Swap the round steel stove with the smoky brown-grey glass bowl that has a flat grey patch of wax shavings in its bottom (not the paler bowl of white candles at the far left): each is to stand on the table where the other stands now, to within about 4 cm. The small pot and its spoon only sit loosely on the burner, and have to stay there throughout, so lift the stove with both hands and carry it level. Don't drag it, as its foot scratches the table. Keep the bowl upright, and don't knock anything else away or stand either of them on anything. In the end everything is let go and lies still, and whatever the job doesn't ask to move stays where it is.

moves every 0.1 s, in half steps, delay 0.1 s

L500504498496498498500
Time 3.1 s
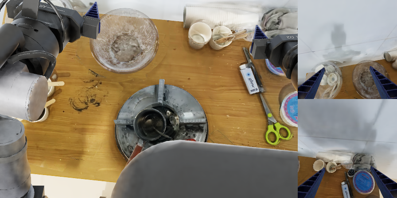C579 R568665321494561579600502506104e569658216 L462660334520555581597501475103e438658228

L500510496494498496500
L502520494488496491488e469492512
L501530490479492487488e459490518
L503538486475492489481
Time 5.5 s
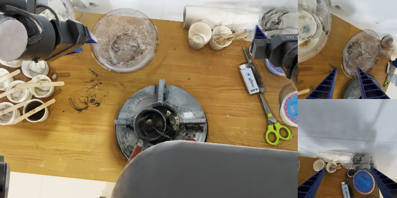C579 R568665321494561579600502506104e569658216 L466694320541587528583452526047e423650243

L500510496492496494500
L500508498496498496500e486492501
Le484492501
L496504498
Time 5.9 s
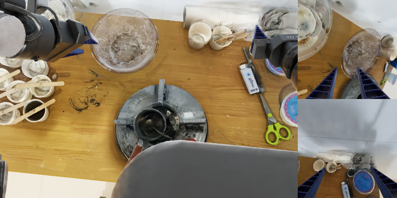C579 R568665321494561579600502506104e569658216 L466695320544586525582450529047e422649244

hold
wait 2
L502512498
L506522500
L510536501500500500495
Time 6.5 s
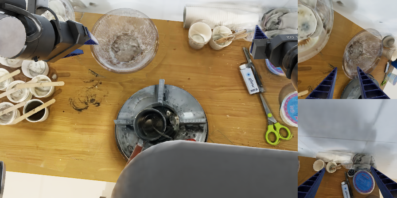C579 R568665321494561579600502506104e569658216 L466697320543586525582450529047e422649244

L516544503500500500495
L518546503498500500488
L520540507498500500490
L516528507500500500490
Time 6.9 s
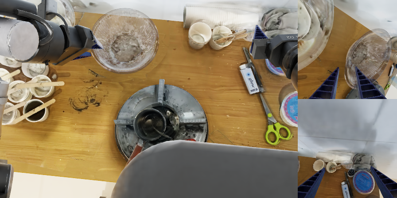C579 R568665321494561579600502506104e569658216 L469705321543587525582451530036e424651243

L514520505500500500495
L506510504500500500469
L504502502500500500471
L502498502500500500485
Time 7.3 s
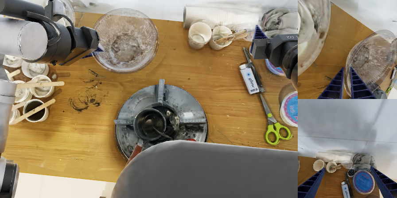C579 R568665321494561579600502506104e569658216 L471709322543587525582451530009e426651244

hold
hold
hold
L502486500
L502470500
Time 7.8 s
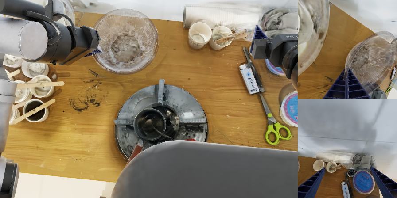C579 R568665321494561579600502506104e569658216 L471709322543587525582451530002e426651244

L500460504
L498460504
L498476502
L498490504
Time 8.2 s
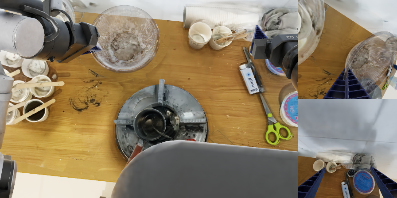C579 R568665321494561579600502506104e569658216 L471702322543587525582451530002e425650245

L498496502
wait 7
L494496492
L487494485
L474490467
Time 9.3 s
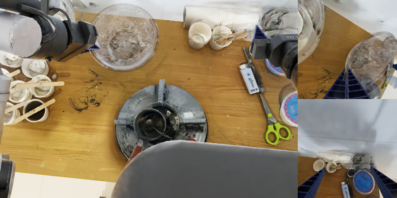C579 R568665321494561579600502506104e569658216 L470701321543587525582450530002e424650244

L464486454
L457486444
L457488440
L463492448
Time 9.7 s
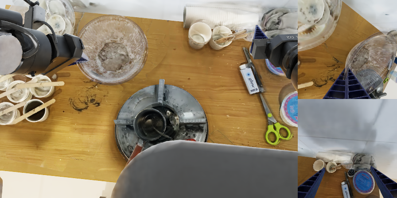C579 R568665321494561579600502506104e569658216 L463698312543587525582450530002e419650235

L465496448e461486446
L465498442e459482438
L465500442
L469500442
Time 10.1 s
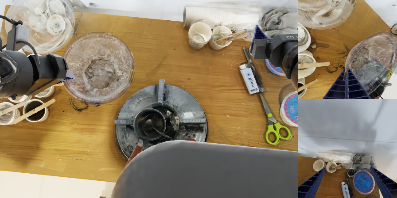C579 R568665321494561579600502506104e569658216 L456696300543587525582451530002e412648224

L469502438
L471502441
L473502441
L473502437
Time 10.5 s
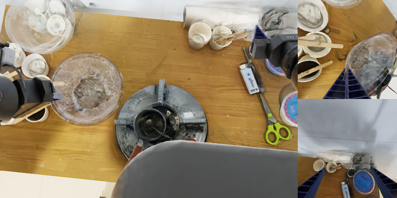C579 R568665321494561579600502506104e569658216 L450696288543587525582451530002e410646211

L475502437
L479502437
L481504433
L483504439
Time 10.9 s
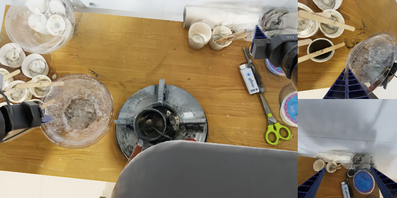C579 R568665321494561579600502506104e569658216 L445696276543587525582451529002e410641197

L483514443
L485522445
L489522450
L494524466
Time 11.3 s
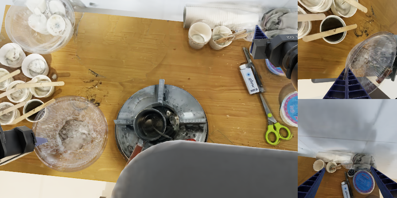C579 R568665321494561579600502506104e569658216 L442699264543587525582451529002e413637185

L497528478
L497528482
L499522484
L499516488
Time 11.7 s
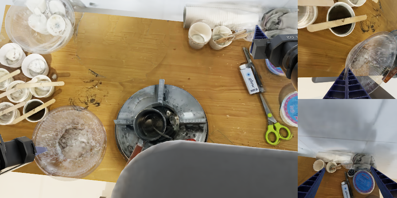C579 R568665321494561579600502506104e569658216 L441704260543587525582451529002e416636181

L500514492
L500516496
L502516496
L502516496
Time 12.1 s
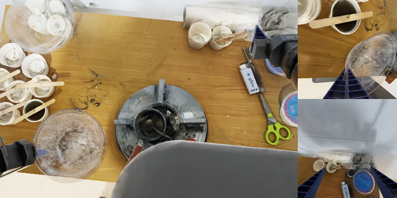C579 R568665321494561579600502506104e569658216 L440706259543587525582451530002e417636180

L502512498
L502508498
L502508500
L502506498
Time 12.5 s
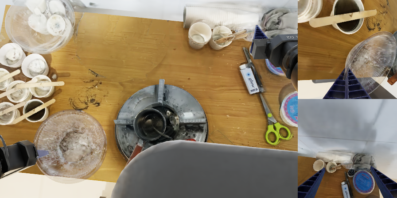C579 R568665321494561579600502506104e569658216 L440708259543587525582451530002e418636180

L502504498
hold
hold
L502502498
L502502498
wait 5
L500502500500500500529
L500500500500500500529
L500500500500500500520
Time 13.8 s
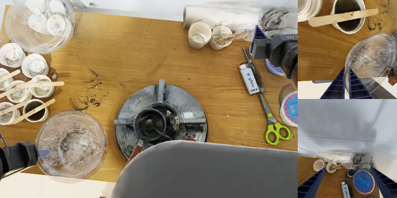C579 R568665321494561579600502506104e569658216 L441709259543587525582451530018e418637180

hold
hold
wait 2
R496502496498496500500 L496492498
R492504490498492498500 L492482496
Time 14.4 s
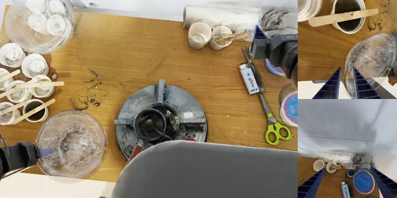C579 R567666321493561579600502507104e570658216 L441709259543587525582451530029e418636180

R485510481496486496488e553492483 L484466491500500500508
R475514471494478496488e571486478 L479454487498498500508
R468520464492470492482 L481448485492494496508
R464520460492468492488 L487446487490490495505
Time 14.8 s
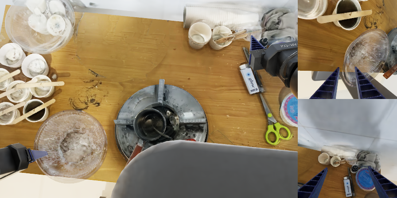C579 R563668317485564575598501520090e579656213 L438701256544586524580450532037e416633179

R462522458490468495483e547484486 L497452488486484491500
R460522456490468495488e550482489 L507460488481482489500
R462522456490466493482 L512464491479480487500
R460522456490466493487 L516462493479480487500
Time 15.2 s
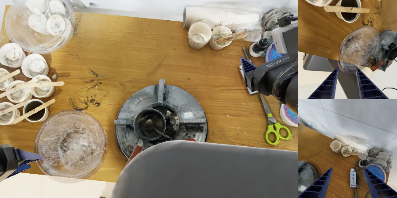C579 R555672308470570565590499543068e587653211 L439692253549585519571449548041e413630179

R462522458490466495482 L516460493477480487500
R462522458490466495488 L518456491477480489500
R464522460492468492486 L524454493478480491500e466470508
R460522458492466492491 L530454492478482491500e460464508
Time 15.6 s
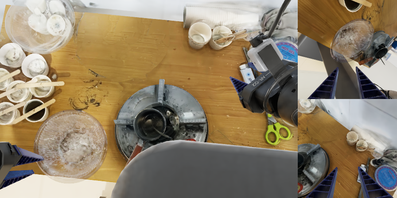C579 R547677299459576551577498564046e592651212 L443684251554583513556453568041e409629181

R460522456490466495492e533480518 L534466496476482495500
R462522458490466495500e535478524 L538476504474482497500
R464522458490466493500 L549486512476482501500
R462522456490466493500 L553494517476482505500e461500558
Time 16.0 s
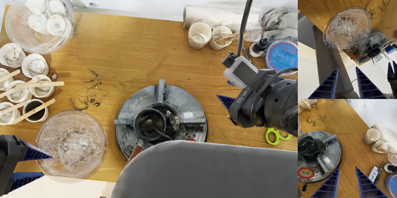C579 R538681290452581534559501581037e597648216 L451678251556583506542466584041e402626186

R462522458490466495500 L555496521478484507496e458500574
R462522458490466495500e518482539 L555498521479484511500
R466520462492470494500e522478539 L557500523479482513500
R472518467494474494500 L557500523481484515500
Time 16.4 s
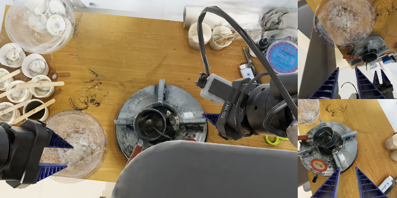C579 R530685281449585516537505593036e599646222 L462677256550587499529485594038e396628202

R481512477494482496500 L556508531483484517500
R487508487496490498500 L556516537485486517500e505514634
R492504492498494498500e515484517 L535514526491492510500e499494592
R496502496e521480515 L527520529495494510500
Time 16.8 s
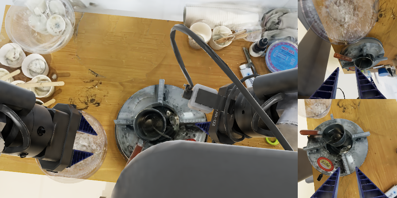C579 R527687277450586507527507596036e599644226 L473679262540591493517500598038e396633225

L534530536493488514500
L540528538493490512500
L523516523494496508500e513490557
Re514488505 L515514519496496506500e503480550
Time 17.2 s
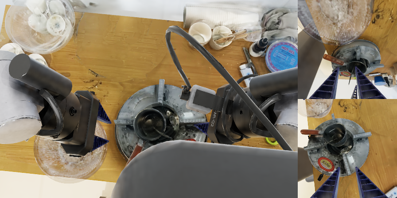C579 R526688277450587507526507596036e601642228 L479685269533594491510506599038e402637239

Re516486505 L513518521496494508500
L517518521496494506500
L515514517496496506500
L509510514496496506500e506486532
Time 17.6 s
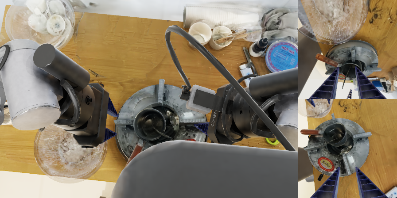C579 R526688277450587507526507596036e603641229 L482688272529595490506509599038e405635247

L509508512e497478528
L503508510500498504500
L504506508
Re510492501 L504506508498498502500
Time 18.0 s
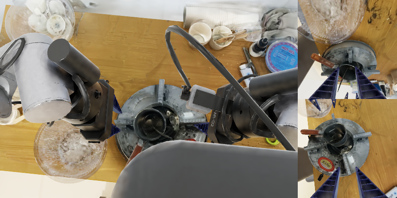C579 R526688277450587507526507596036e603640229 L484690275527596489504510599038e406634252

Re510490503 L505506510498496502500e503490520
L504506508e501486520
L500502504
hold
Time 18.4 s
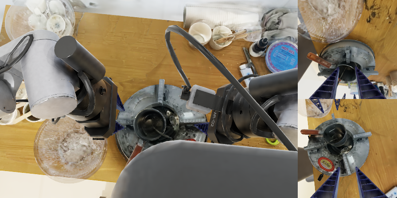C579 R526688276450587507526507596036e604639230 L486691276527596489502511599038e407633254

hold
hold
R500506498 L498510500
R500512498 L498518498
R500524496 L498534496
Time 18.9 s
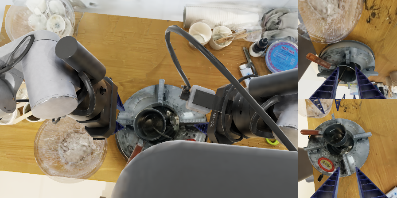C579 R526688276450586507526507596036e604640230 L485692276526596489502511599038e407633254

R498530494 L500544494498498502500
R496534492500498500493 L500542494498498502489
R498532496500498500493 L500536496500500500489
R500526496500500500494 L500526498500500500489
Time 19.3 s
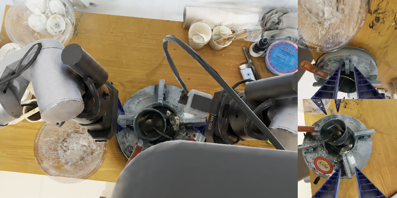C579 R526694276451587507525507596032e604641227 L485700276526596489501511599031e407635252

R500518498 L500518498498500500494
R498510498500500502471 L500510500500500500475
R498504500500500502472 L500504498500500500477
R498500500500500500486 L502500498500500500490
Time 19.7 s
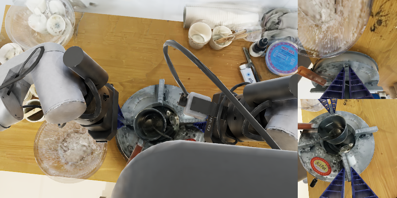C579 R526697275450586507525507596014e603641226 L485703275525596489501511599009e408636251

R500500502500500500488 L502500500500500500492
R500500502500500500488 L502500500500500500492
R500500502500500500488 L502500498500500498492
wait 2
R500496502 L502496500
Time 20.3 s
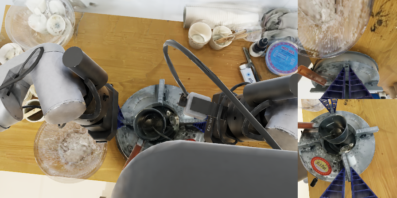C579 R526697275450586506525507596013e603641226 L485703275526596489501511599009e408636251

R500492502 L502492500
R500482502 L502482498
R498474504 L502474500
R498468506 L502470502
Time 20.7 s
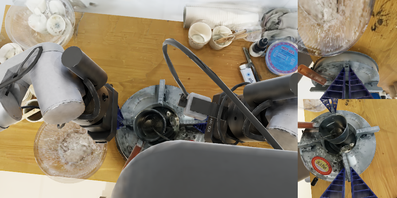C579 R526696275450587505525508596013e604641226 L485701275526596489501512599009e407636251

R500468506 L502470502
R500476506 L502476500
R498482508 L502484502
R500490506 L502490500
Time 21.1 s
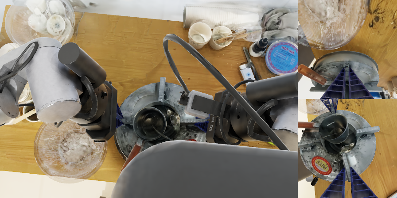C579 R526691275450587506525508596013e604640228 L485696275526596489501511599009e407634252

R500494506 L502494500
R498496506
R498496506
R500496506
R500496504
R500496506
R500496506
R500498506
R500498506
R500496506
R500498506
R500498506
R499498512 L500500508
R497498520 L499500514
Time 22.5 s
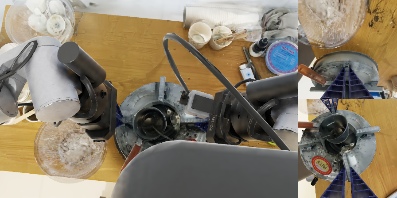C579 R526690275450587506525508597013e604640229 L485696276526596489501511599009e407634253

R494496536 L494500530
R490496549 L492502542
R485498565 L487502559
R484498573 L483502567
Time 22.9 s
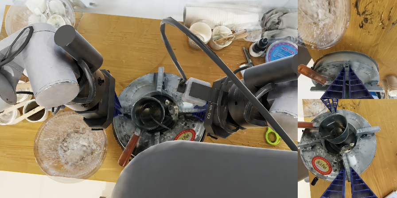C579 R525690282450587506525508596012e601640234 L483695283526596489502511599009e408633255

R488496549 L490502543
R486498549 L488502543
R479498563 L481504557
R483496555 L484500549
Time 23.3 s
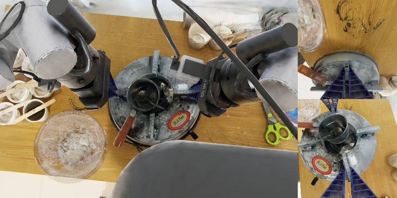C579 R522690293450587505525508596012e596639242 L481695293526596489502511599009e409631259

R481496551 L482502545
R475498561 L475504555
R479496553 L478502547
R477500551 L476506545
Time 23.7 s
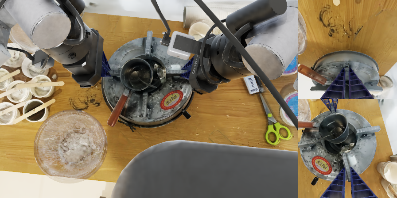C579 R518690303451587506525508596012e590638251 L477695304526596489502511599009e412629264

R469502562 L471510554
R476500549 L476506543
R474500549 L474508541
R467504556 L466512548
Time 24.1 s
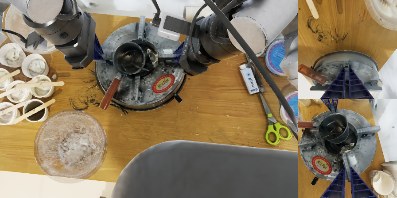C579 R513692314451587505525508596012e582635258 L472696315527596489502511599009e415626268

R470500548 L470508540
R476504539 L476510531
R476506537 L475514529
R478506535 L477514527
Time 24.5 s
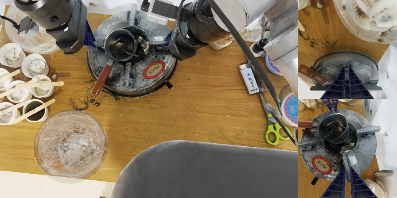C579 R508693321450587506525508596012e576632263 L467698322527596489502510599009e418625271

R485502525 L485510515
R487504519 L487512511
R487506519 L488514509
R487504517 L488514507
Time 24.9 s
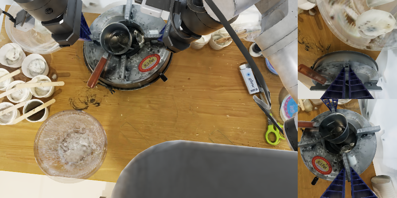C579 R506695325451587506525508596012e571631266 L464699326527596490501510599009e420624274

R489502515 L490512507
R491500512 L490510505
R493502510 L492510500
R492506508 L494514498
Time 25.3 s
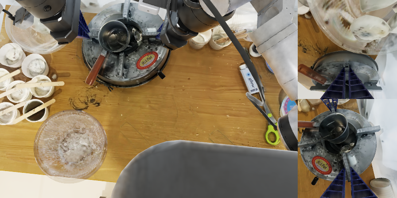C579 R505696327451587506525508596012e568629267 L463701328527596490501510599009e422624275

R492506506e502490506 L494514498
R494502506e506490508 L494512496
R496502506 L496510496
R494502504 L496508496
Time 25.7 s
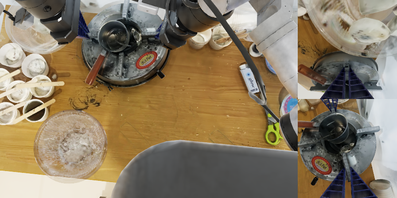C579 R504697328451587506525508596012e569628268 L463702328527596489501511599009e423624275

R496500504 L496508496
R496500504 L496508496
R496500504 L496508496
R496500504 L496508496
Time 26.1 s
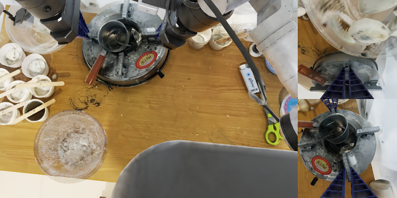C579 R504697328450587506525508596012e569628268 L463702329527596489501511599009e423624275

R496500502 L496506496
R496500502 L496506496
R496500504 L496508494
R496500504 L496508494
R496500504 L496506496
R496500502 L496506494
R496500502 L496506494
R496500504 L496506496
R496500504502502500516 L496506496498500502519
R496500502502502500516 L496506494498500502519
R496500500500500502512 L494506494498502504514
